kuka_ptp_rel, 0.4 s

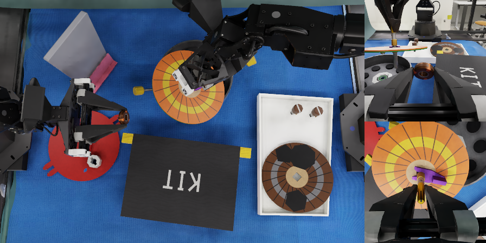R joints -12 6 8 5 56 40, 74 -27 196, -2 35 -94, 56 -77 -30, 9. L joints 1 -2 75 0 -80 0, 1 126 175, 1 -100 0, -100 -1 0, 26. Camera -141 -7 792, 21 2 -98, 1 -100 -2

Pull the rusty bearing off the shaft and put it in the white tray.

R: PTP_REL {A1 -1.51, A2 9.48, A3 -14.74, A4 -4.15, A5 16.77, A6 -8.95}
R: GRIP(0.0)
L: GRIP(0.0)
